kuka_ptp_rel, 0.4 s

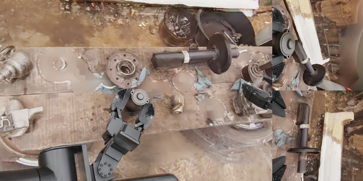R joints 22 -15 -33 -154 -9 73 38, 376 -337 224, 80 21 -57, 25 -97 -1, 82. L joints 140 131 75 -113 34 -21 50, 358 1 128, 83 -53 -18, -55 -84 -5, 48. Camera 149 197 713, 35 -29 -89, -11 -96 27

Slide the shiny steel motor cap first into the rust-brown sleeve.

L: PTP_REL {A1 0.72, A2 0.93, A3 0.00, A4 2.31, A5 -0.24, A6 -1.29, A7 -0.39}
L: GRIP(6.2)
